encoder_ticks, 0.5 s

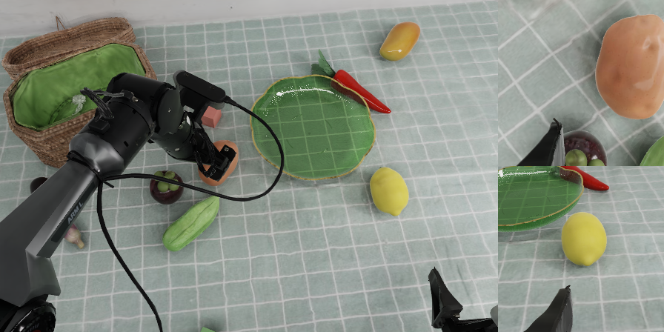R joints -1 -1 2 -2 24 4, 172 -301 127, 93 -1 -37, -2 -100 -3, 99. L joints -25 115 -98 -3 60 12, 415 77 116, 22 -16 -96, -61 -79 0, 99. Camera 96 23 686, 45 -4 -89, -10 -100 0
2035,2041,2070,2030,2323,2089,99,1765,3360,935,2015,2734,2183,99

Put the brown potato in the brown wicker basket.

2035,2041,2070,2030,2323,2089,99,1758,3385,930,2009,2716,2195,99
